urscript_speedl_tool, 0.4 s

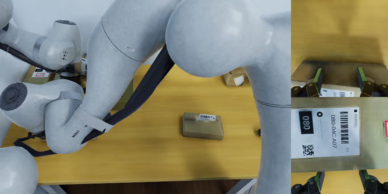R -282 673 374, 1 97 25, 100 -2 6, 73. L -291 673 510, -12 95 -28, 99 14 5, 71. Camera 716, 1 76 65, 100 -1 0

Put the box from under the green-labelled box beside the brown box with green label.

speedl(in_tool([-0.028, -0.004, 0.008, 0.00, -0.03, -0.01]), a=5) # right
rq_move(45) # right
speedl(in_tool([0.028, 0.004, -0.004, -0.01, 0.06, 0.00]), a=5) # left
rq_move(49) # left
